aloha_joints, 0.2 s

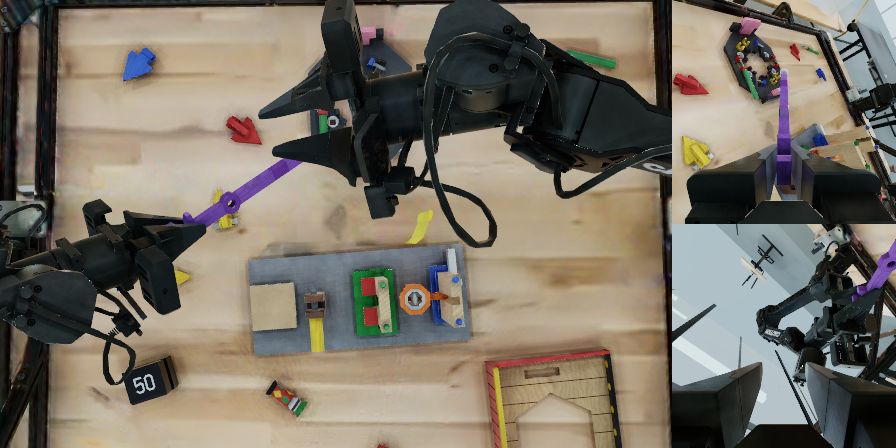R joints -21 98 80 7 -27 -47, 113 62 330, -13 97 -19, -73 -22 -65, 34. L joints -10 50 32 -21 -28 107, 36 175 189, 35 -76 -55, -38 -65 66, 10. Camera 3 -4 870, 5 3 -100, 0 -100 -3
[-0.171, 0.878, 0.564, -0.368, -0.494, 1.874, 0.12, -0.362, 1.709, 1.390, 0.115, -0.479, -0.827, 0.42]

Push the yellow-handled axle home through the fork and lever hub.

[-0.171, 0.878, 0.564, -0.368, -0.494, 1.874, 0.00, -0.259, 1.735, 1.407, 0.034, -0.347, -0.889, 0.43]
